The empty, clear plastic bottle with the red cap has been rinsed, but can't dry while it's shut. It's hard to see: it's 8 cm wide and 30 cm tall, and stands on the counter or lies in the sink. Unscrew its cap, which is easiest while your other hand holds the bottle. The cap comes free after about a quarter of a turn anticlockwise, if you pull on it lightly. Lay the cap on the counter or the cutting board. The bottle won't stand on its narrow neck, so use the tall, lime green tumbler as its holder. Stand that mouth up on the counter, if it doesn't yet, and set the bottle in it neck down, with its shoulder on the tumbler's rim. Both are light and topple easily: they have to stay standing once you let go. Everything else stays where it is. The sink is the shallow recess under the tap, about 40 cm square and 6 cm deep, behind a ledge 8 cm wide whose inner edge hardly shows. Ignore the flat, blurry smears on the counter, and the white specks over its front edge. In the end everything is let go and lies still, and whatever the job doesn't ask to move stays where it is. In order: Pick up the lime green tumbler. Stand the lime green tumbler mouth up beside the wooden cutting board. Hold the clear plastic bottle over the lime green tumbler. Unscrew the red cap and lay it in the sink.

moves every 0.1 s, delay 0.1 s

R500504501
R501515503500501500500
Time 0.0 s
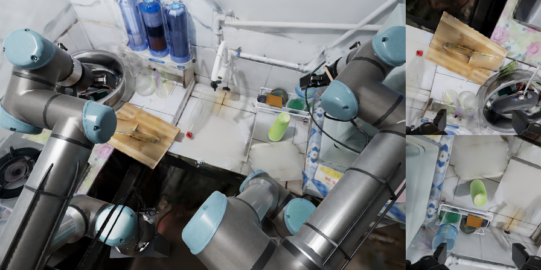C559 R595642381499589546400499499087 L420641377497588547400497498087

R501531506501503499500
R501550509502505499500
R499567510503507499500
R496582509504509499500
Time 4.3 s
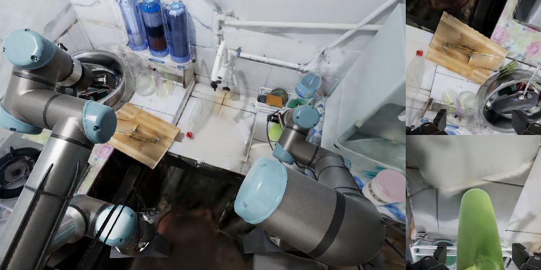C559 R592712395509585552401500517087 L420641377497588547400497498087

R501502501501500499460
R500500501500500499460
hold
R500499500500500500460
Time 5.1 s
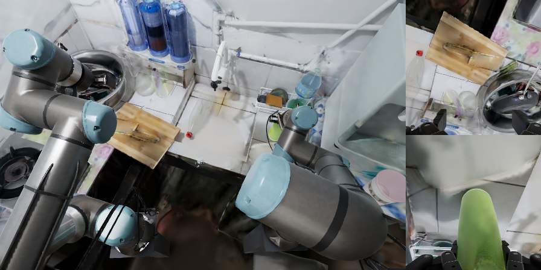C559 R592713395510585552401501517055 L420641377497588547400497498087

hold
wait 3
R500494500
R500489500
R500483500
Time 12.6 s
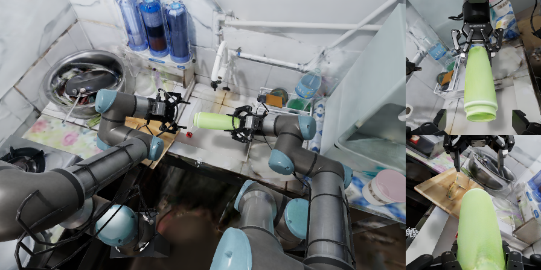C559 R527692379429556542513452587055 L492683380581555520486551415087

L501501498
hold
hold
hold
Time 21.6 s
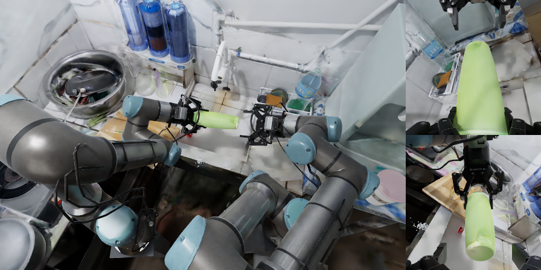C559 R539682371429556542513452587087 L508696388580556523485555418061

L469514561526500520490
L462515569528501524490
L454516575530501528490
L446516580531502532490
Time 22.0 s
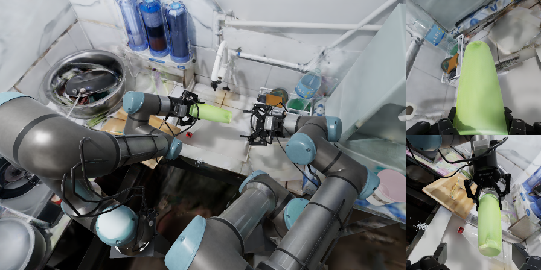C559 R539682371429556542513452587087 L502699400572560535477567430061

L439515582531503536490
L432514583531504540490
L425513582529505543490
L419511579527506546490
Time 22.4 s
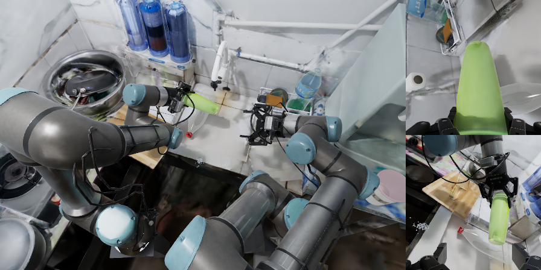C559 R539682371429556542513452587087 L487703423552567553452574453061

L415509575524506547490
L412507570520506548490
L411504564517506549490
L412502558513506548490
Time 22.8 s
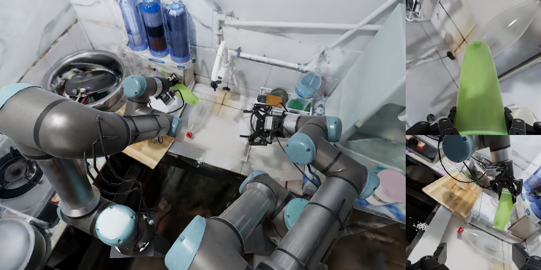C559 R539682371429556542513452587087 L470704439532570564428561469061

L414500551510506546490
L419498543507506544490
L425497536504505540490
L432497530502504536490
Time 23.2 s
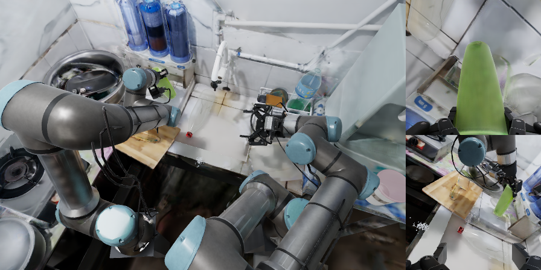C559 R539682371429556542513452587087 L448704454505570571406529479061

L442497524500503530490
L453497518500502524490
L466498512499502518490
L478498507499501511490
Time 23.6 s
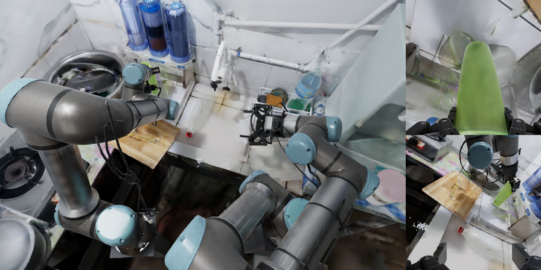C559 R539682371429556542513452587087 L436704459492569572402508482061

L487499504499501507490
L492500502499500503490
L496501501
L497501500
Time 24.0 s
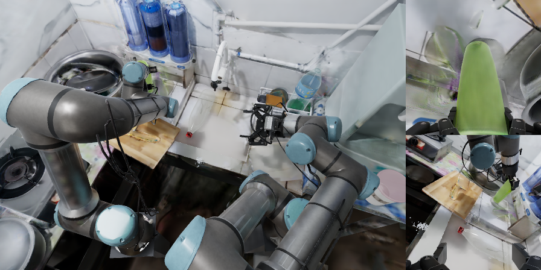C559 R539682371429556542513452587087 L433703461487568572402500482061

L498501500
hold
hold
hold
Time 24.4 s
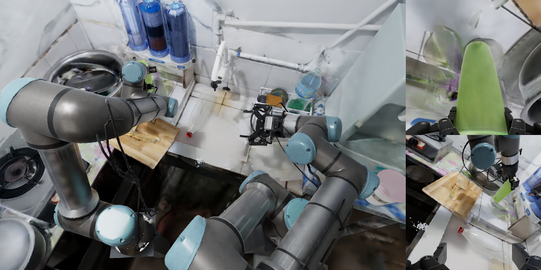C559 R539682371429556542513452587087 L432703461487569572402500482061

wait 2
L501503500
L501506500
L501511499
L502515499
L502517499
L502517499
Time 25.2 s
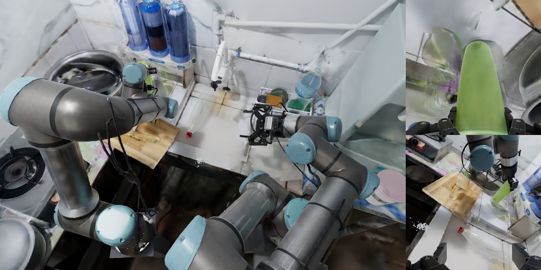C559 R539682371429556542513452587087 L432706461487569572402500482061

L502515499
L501513499
L501511499
L501509499
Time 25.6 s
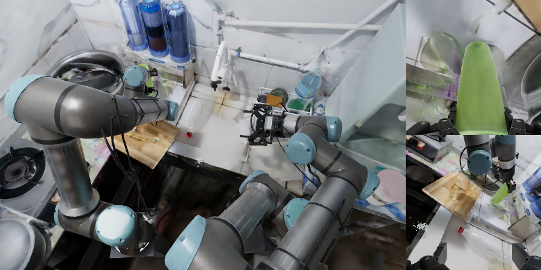C559 R539682371429556542513452587087 L432709461487569572402500482061

L501506500
L501504500
L501503500500500500527
L501502500500500500527
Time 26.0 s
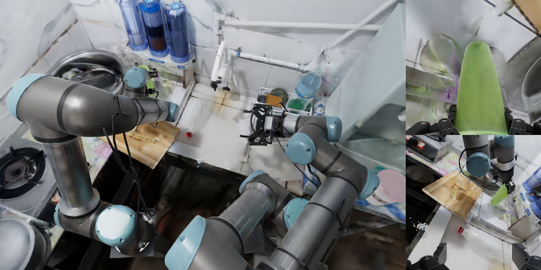C559 R539682371429556542513452587087 L432711461487569572402500482061

L501501499501500500527
L501500499501501500527
L500500499500501500523
L500500500500501500506
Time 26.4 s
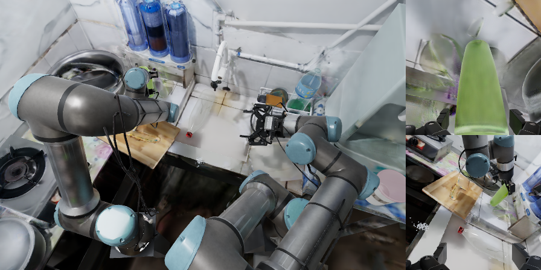C559 R539682371429556542513452587087 L432711461487568572402500482087

hold
hold
hold
hold
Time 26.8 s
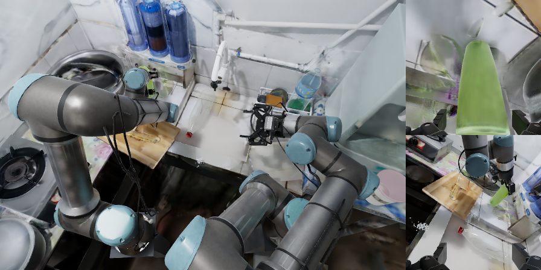C559 R539682371429556542513452587087 L432711461488568572401500483087

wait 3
L501496496
L502493492
L503489488
L504485484
L504484482
L503486485
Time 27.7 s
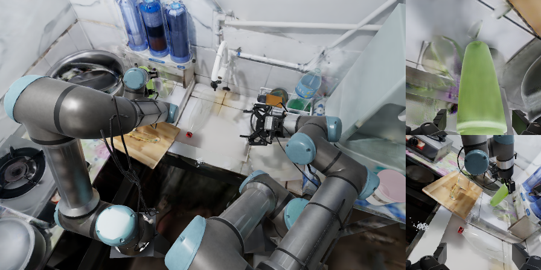C559 R539682371429556542513452587087 L433709458488568572401500483087

L503485485
L503485485
L503483484
L503485486
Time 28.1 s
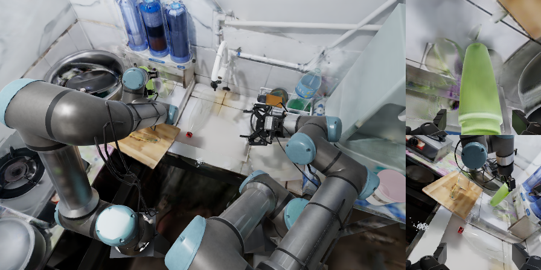C559 R539682371429556542513452587087 L433705454488568572401500483087

L503483487
L503482488
L503480488
L503479488
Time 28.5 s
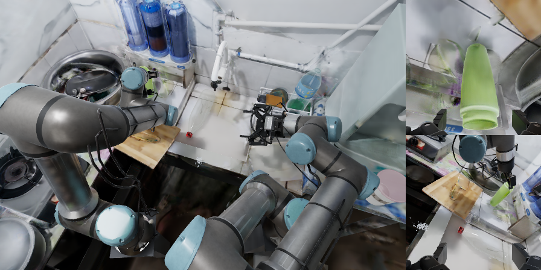C559 R539682371429556542513452587087 L434701452488568572401500483087

L503478488
L503477488
L502480490
L501485492
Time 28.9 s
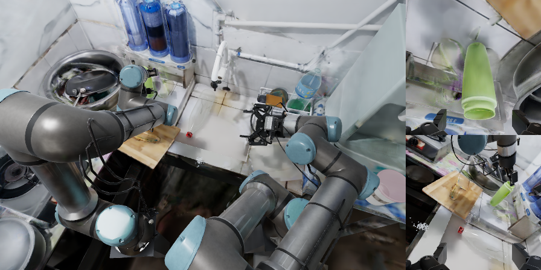C559 R539682371429556542513452587087 L434696449488568572401500483087

L501491495
L501495497
L501498498
hold
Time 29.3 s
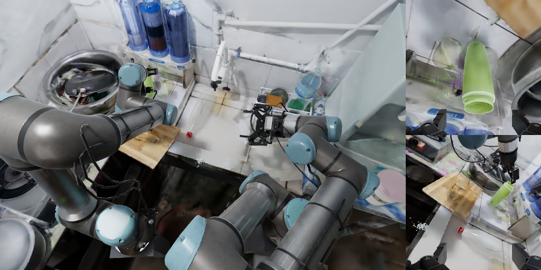C559 R539682371429556542513452587087 L435693448488568572401500483087

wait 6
L514510493495504501500
L539528477485511502500
L551537467479515502500
L545533470481513502500
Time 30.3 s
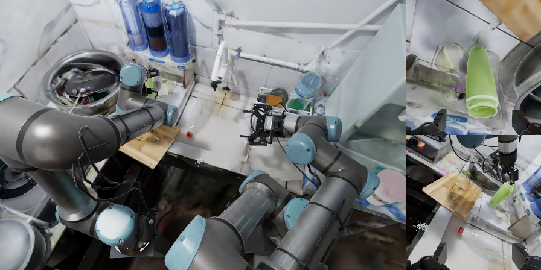C559 R539682371429556542513452587087 L440697445490573568401498488087

L532523478486510501500
L518513486492506501500
L509507493496503500500
L505503497
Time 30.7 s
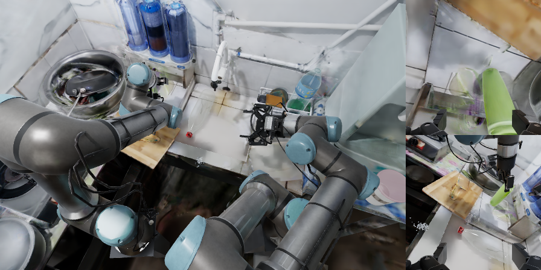C559 R539682371429556542513452587087 L447702440494579560400496496087

L502502498
hold
hold
hold
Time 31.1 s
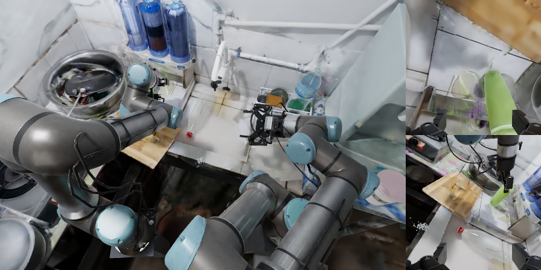C559 R539682371429556542513452587087 L448703439495580559400496497087

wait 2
L505504501498502500500
L520517500492507498500
L541536497483513496500
L563555491473521493500
L582568481464526489500
L594572471458529485500
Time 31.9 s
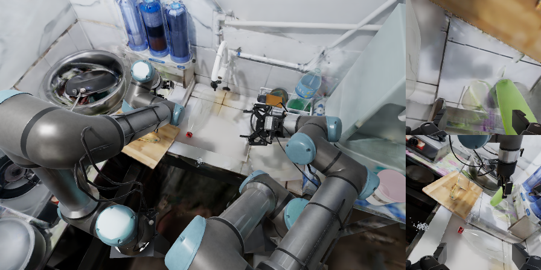C559 R539682371429556542513452587087 L456710438502587549400499507087

L598568462456529482500
L594557458457527480500
L582543459462522480500
L562529467470516484500
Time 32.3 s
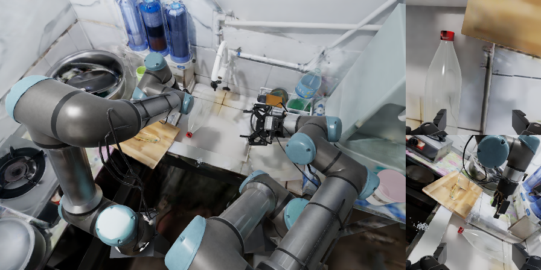C559 R539682371429556542513452587087 L481728428524597509407520529087

L541517477480510489500
L524509487488505493500
L513505493494503497500
L506503497497501498500
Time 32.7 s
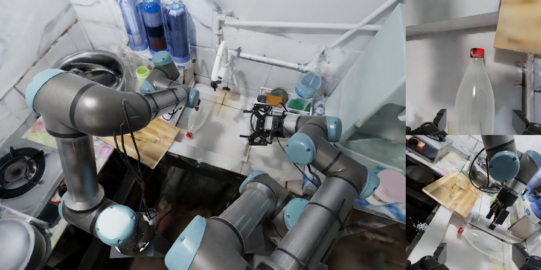C559 R539682371429556542513452587087 L490732423532594491411533532087

L503502499
L502501500
hold
hold
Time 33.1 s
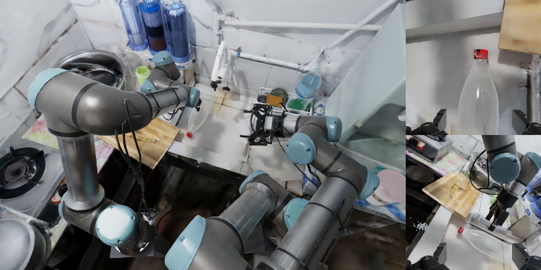C559 R539682371429556542513452587087 L491732422533594489412535532087

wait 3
L500506500
L502512499500501500500
L502514499
L504518498
L505520498501502500500
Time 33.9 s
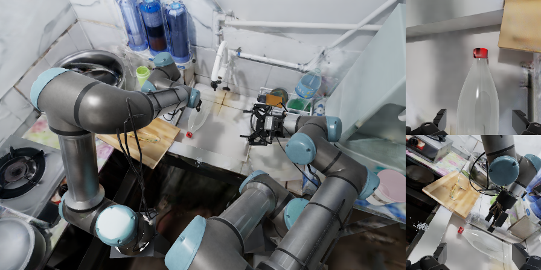C559 R539682371429556542513452587087 L491735422533594489412535532087

L506522497
L506524497
L505520497
L505520498
